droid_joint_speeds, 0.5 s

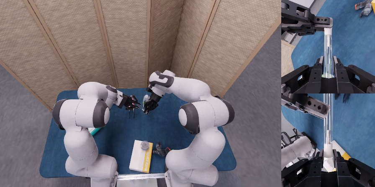R joints -21 14 33 -125 30 104 -74, 390 -34 200, -56 47 -68, 23 -70 -67, 18. L joints -5 11 0 -136 -69 115 147, 449 33 178, -11 -84 -54, -60 48 -63, 17. Camera -134 -9 1205, 56 2 -83, 2 -100 -1

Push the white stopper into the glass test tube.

[0.00, 0.00, 0.00, 0.00, 0.01, 0.00, 0.01, 0.55, 0.00, 0.00, 0.00, 0.00, 0.00, 0.00, 0.00, 1.00]
